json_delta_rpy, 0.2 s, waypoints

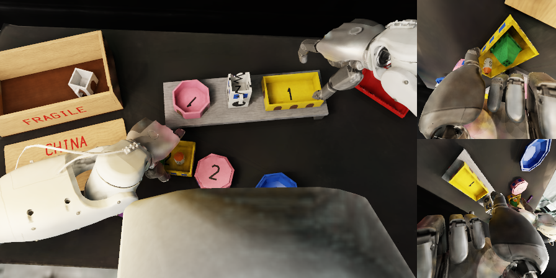R 506 -158 173, -1 9 -100, -97 -25 -1, 67, tips -63 -52 202, -62 -132 203, -28 -75 100, -8 -78 93, 10 -86 82. L 360 142 32, 1 1 -100, 99 -16 1, 80, tips -57 52 198, -58 146 198, -26 77 97, -6 79 93, 13 86 84. Camera 175 37 783, 30 2 -96, 6 -100 0

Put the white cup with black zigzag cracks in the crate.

{"right": {"position": {"x": 0.1, "y": -0.3, "z": 0.3}, "rotation": {"roll": -0.2, "pitch": 0.0, "yaw": 0.2}, "grip": 0.72}, "left": {"position": {"x": 3.7, "y": -5.5, "z": 35.9}, "rotation": {"roll": 0.1, "pitch": 0.1, "yaw": -0.1}, "grip": 0.82, "thumb": {"thumb_x": 0.0, "thumb_y": 0.1, "thumb_z": 0.0}, "index": {"index_x": 0.3, "index_y": -0.7, "index_z": 0.1}}}
